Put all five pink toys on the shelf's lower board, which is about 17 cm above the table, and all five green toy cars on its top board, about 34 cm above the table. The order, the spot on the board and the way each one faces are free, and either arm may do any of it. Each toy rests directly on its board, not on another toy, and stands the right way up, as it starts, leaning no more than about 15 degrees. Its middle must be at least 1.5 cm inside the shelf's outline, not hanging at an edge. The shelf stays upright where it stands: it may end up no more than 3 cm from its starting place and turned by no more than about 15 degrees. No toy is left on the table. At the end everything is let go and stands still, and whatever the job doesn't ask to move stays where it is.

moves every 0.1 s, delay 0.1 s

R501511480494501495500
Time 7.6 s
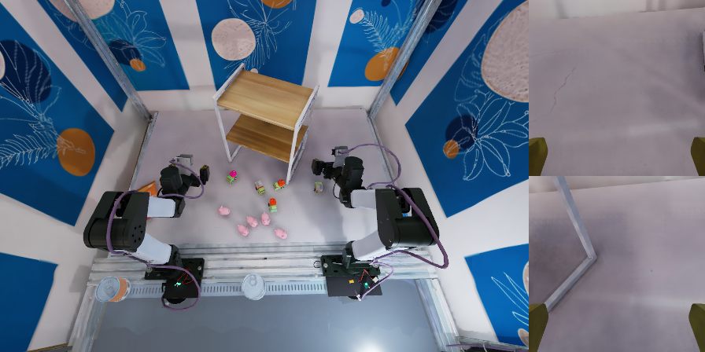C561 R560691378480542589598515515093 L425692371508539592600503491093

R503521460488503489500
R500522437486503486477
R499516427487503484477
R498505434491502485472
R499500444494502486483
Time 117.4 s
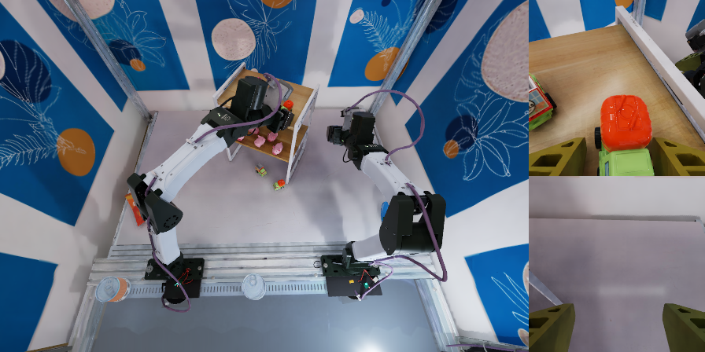C561 R569662394500552585600499501057 L515624377562548562571499430041

L484444477511499491500
L483442470513499489500
L473460465515498488513
L466477466516497486513
L468505472515498487524
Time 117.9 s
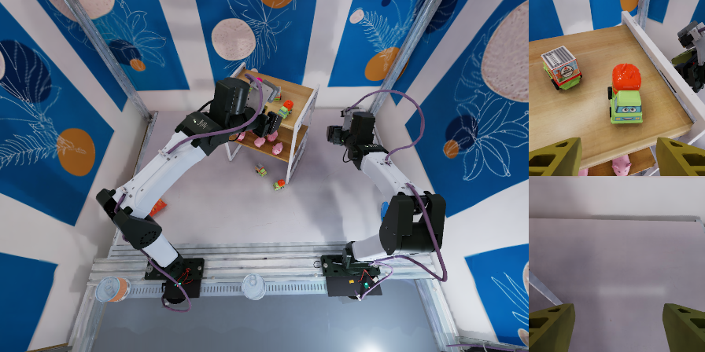C561 R569662394500552585600499501057 L499622362560545566574500433057

L474516482515499486518
L483526495516500486514
L487533504516501486506
L493540513515500488500
L497543518515500489500
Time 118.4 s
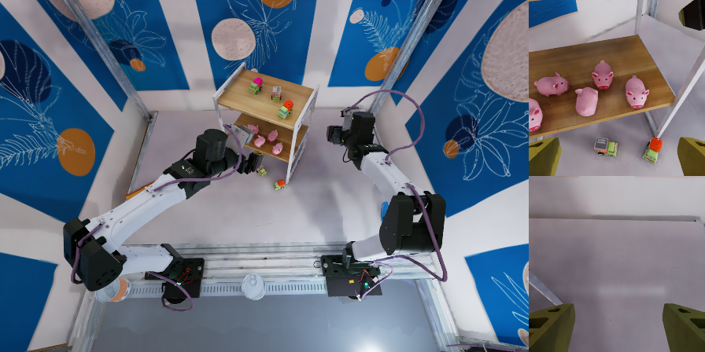C561 R569662394500552585600499501057 L486652357555547569578500437076

L504541520517501488500
L509543521517502488500
L517544525515503490500
L523539528514504491500
L527518529513505491500
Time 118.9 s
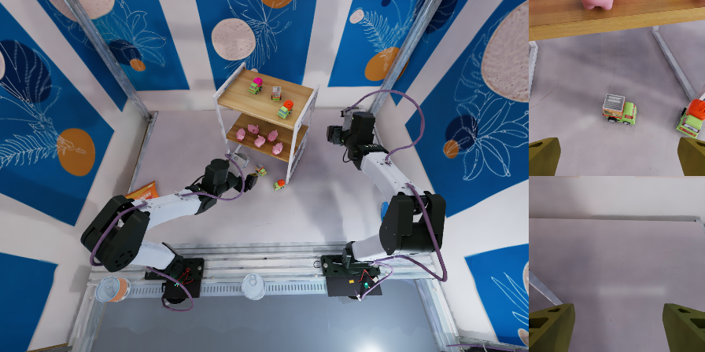C561 R569662394500552585600499501057 L483690361551550570581500441076

L527505525513505491500
L523485519513505491500
L521474516513505491500
L520469514513505491500
L519470513512505491500
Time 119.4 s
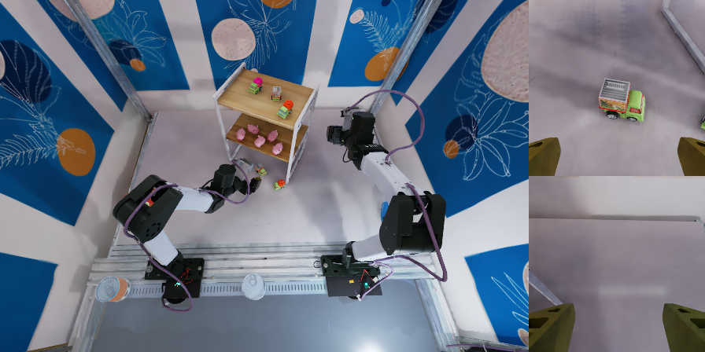C561 R569662394500552585600499501057 L485696364551549571581500441076

L519472512512505492500
L518473512511505492500
L516476510510505493500
L512482506508504495500
L507488504506502497500
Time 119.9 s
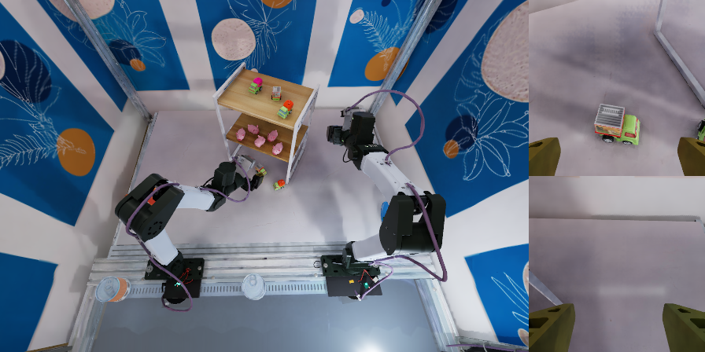C561 R569662394500552585600499501057 L488691367557541572579499438076

L504492502504501498500
L502495502
L501497501
hold
hold
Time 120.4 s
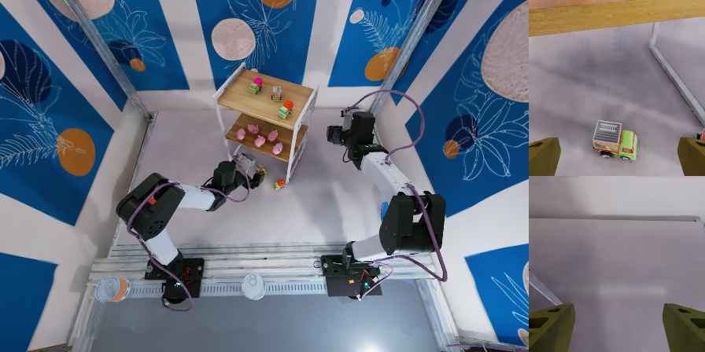C561 R569662394500552585600499501057 L489689367558537573578500438076

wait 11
L504508505502505499500
L509513511504509498500
L512524516504512498500
L513526518504513498500
L515521516504512498500
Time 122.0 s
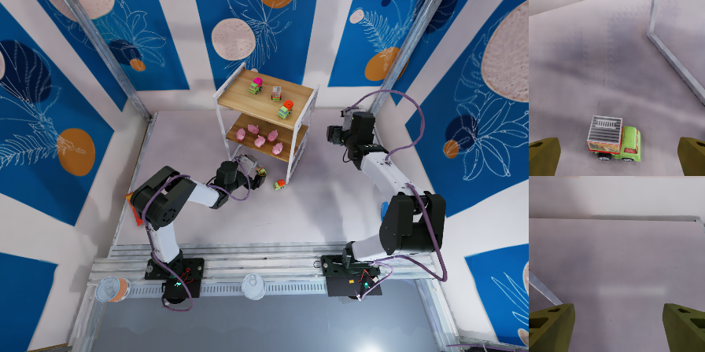C561 R569662394500552585600499501057 L492701372563540566573499431076

L516517513504511498500
L514510510503509498500
L511507508503507498500
L506502504502504498496
L502500501
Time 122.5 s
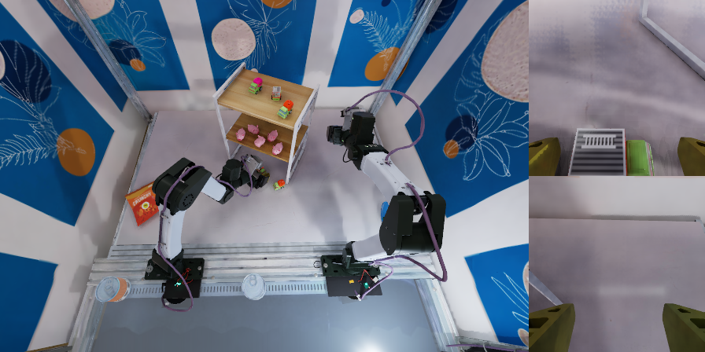C561 R569662394500552585600499501057 L496707376568539561567499426075

L500498500502501499493
L500497500502501499495
L500498500501501499493
L499498500501501499495
L500498500501501499493
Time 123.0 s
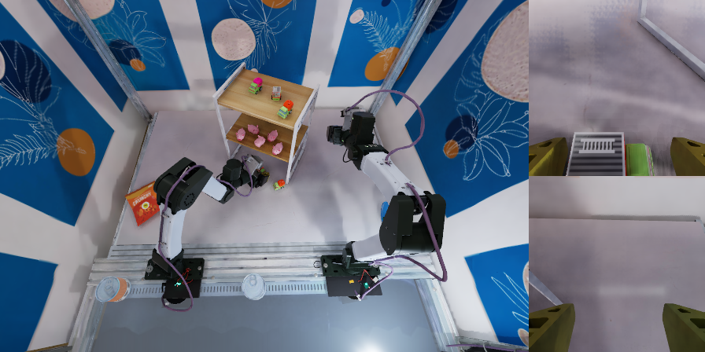C561 R569662394500552585600499501057 L496707376569539561567499425063

L499499500501501499495
L499500500501500500465
L499501499500500500467
L499501499500500500483
L499501499499500500484
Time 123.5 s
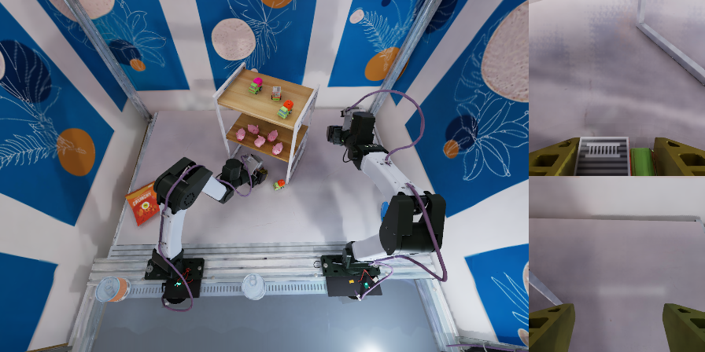C561 R569662394500552585600499501057 L496706376570537561566500425044

L499501499499500500484
L499502499
L499502499
L499502499
L499502499
L499501499
L499502499
L500502498
L500502498
L499501499
L500501499
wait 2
L493500488497500502490
L486499477494501504490
L475488468491497505490
L468478465490493506490
L470460461491493506490
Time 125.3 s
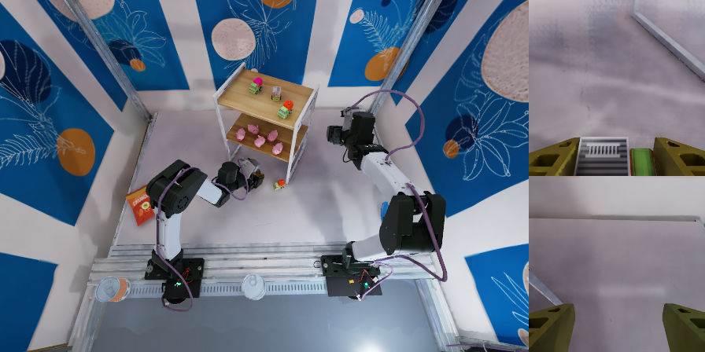C561 R569662394500552585600499501057 L489703365568545559567497426044

L475445460493493504490
L481426468496494502490
L485417475498494501490
L487419479497495502490
L489419484496495502490
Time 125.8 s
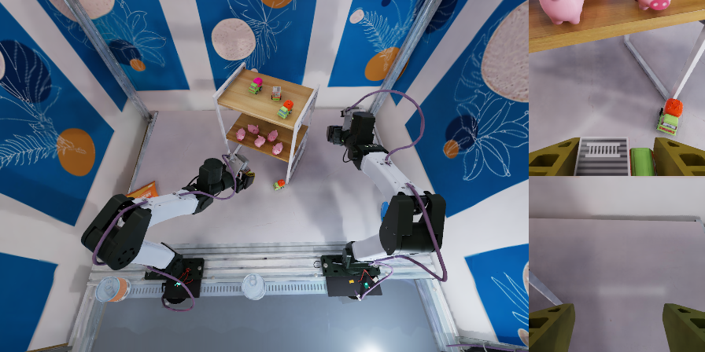C561 R569662394500552585600499501057 L484673356566541562569497428044

L488419489496494502490
L487420492496494503490
L491426499495494504490
L494430504495495505490
L500430509496497504490
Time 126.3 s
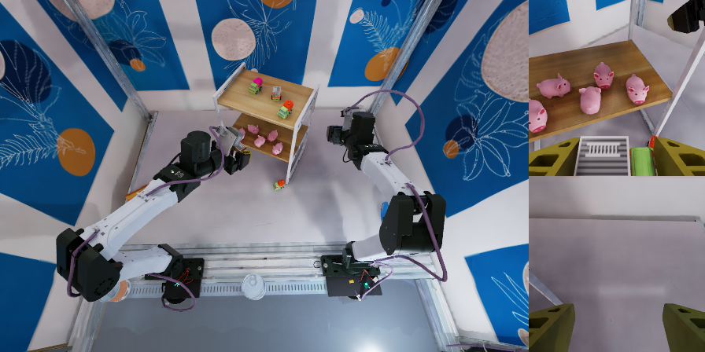C561 R569662394500552585600499501057 L483636357565538565571498430044

L506432513496500504490
L515441524497502504490
L521445534499503503490
L525471545499503503490
L527494551499503503490
